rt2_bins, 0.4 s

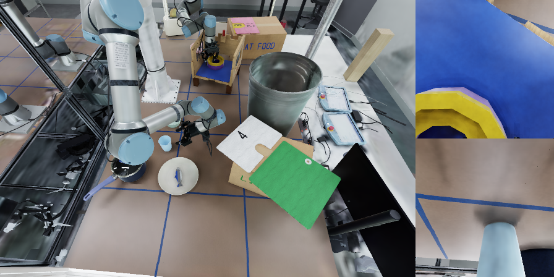R 194 -512 100, -84 -9 -53, 13 -99 -4, 88. L 359 196 133, 0 -2 -100, -95 -31 1, 50. Camera 413 -1126 991, -3 57 -82, 100 5 0

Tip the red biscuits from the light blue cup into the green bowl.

0 128 129 127 129 128 127 1 128 128 128 128 128 128 110
